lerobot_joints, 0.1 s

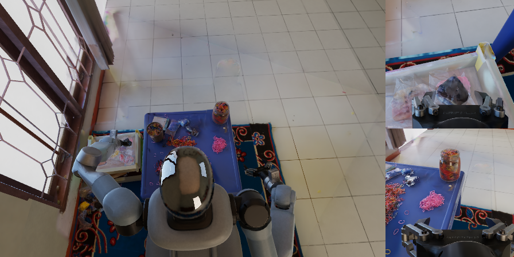R joints -110 77 72 135 17 -33 -38, 299 -342 561, 78 19 -60, 24 -97 0, 104. L joints -8 -49 98 -43 -108 9 11, 604 438 269, 47 -9 -88, -19 -98 0, 74. Camera -139 -14 1738, 49 -1 -87, -6 -100 -2
{"right_j1.pos": -110.3, "right_j2.pos": 77.1, "right_j3.pos": 72.0, "right_j4.pos": 134.9, "right_j5.pos": 17.2, "right_j6.pos": -33.0, "right_j7.pos": -37.9, "right_grip.pos": 100, "left_j1.pos": -7.9, "left_j2.pos": -49.1, "left_j3.pos": 98.2, "left_j4.pos": -42.9, "left_j5.pos": -108.4, "left_j6.pos": 9.2, "left_j7.pos": 10.8, "left_grip.pos": 72}

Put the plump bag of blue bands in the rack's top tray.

{"right_j1.pos": -110.3, "right_j2.pos": 77.1, "right_j3.pos": 72.0, "right_j4.pos": 134.9, "right_j5.pos": 17.2, "right_j6.pos": -33.0, "right_j7.pos": -37.9, "right_grip.pos": 100, "left_j1.pos": -15.9, "left_j2.pos": -44.6, "left_j3.pos": 99.8, "left_j4.pos": -52.4, "left_j5.pos": -104.9, "left_j6.pos": 12.1, "left_j7.pos": 8.8, "left_grip.pos": 72}
